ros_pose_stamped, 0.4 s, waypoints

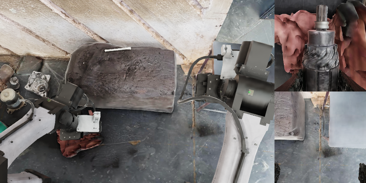R 271 -270 318, 48 2 -88, -1 -100 -2, 94. L 215 144 43, 10 -11 -99, -99 -12 -9, 40. Camera -55 -81 963, 42 3 -91, 7 -100 0
right_pose: {position: {x: 0.2713, y: -0.2699, z: 0.3184}, orientation: {x: -0.968, y: 0.005, z: -0.249, w: 0.009}}
right_gripper: {position: 0.0940}
left_pose: {position: {x: 0.2154, y: 0.1436, z: 0.0426}, orientation: {x: 0.743, y: -0.665, z: 0.074, w: 0.005}}
left_gripper: {position: 0.0401}

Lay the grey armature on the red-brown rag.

right_pose: {position: {x: 0.2713, y: -0.2699, z: 0.3185}, orientation: {x: -0.968, y: 0.005, z: -0.249, w: 0.009}}
left_pose: {position: {x: 0.2070, y: 0.1443, z: 0.0399}, orientation: {x: 0.744, y: -0.665, z: 0.063, w: 0.019}}
left_gripper: {position: 0.0000}
